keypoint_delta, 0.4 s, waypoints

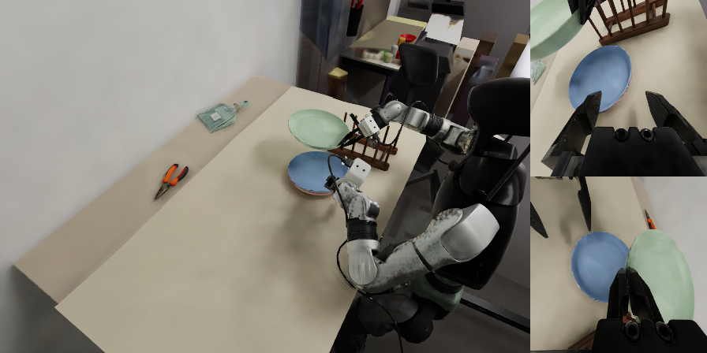R 224 622 781, -82 55 -19, -53 -58 61, 3. L 216 679 668, 11 61 78, 84 36 -40, 60. Camera 753, 0 69 72, 100 0 0

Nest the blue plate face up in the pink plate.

R494527438520517490522527485 L465512410499450554429480494
